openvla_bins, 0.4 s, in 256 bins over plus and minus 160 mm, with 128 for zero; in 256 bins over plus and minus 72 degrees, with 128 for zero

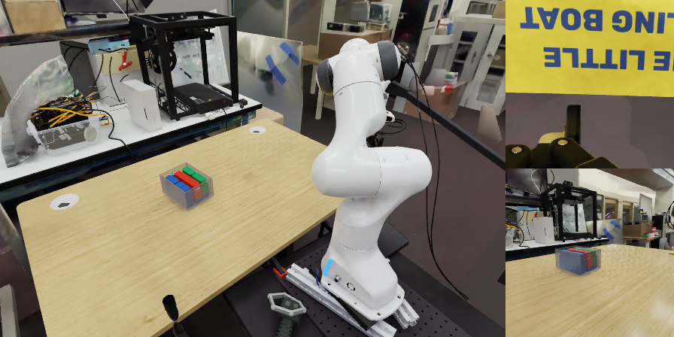R 518 -74 1367, 0 84 55, -61 -43 66, 75. Camera 693, 0 -84 -55

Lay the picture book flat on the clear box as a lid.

112 132 120 128 124 126 218
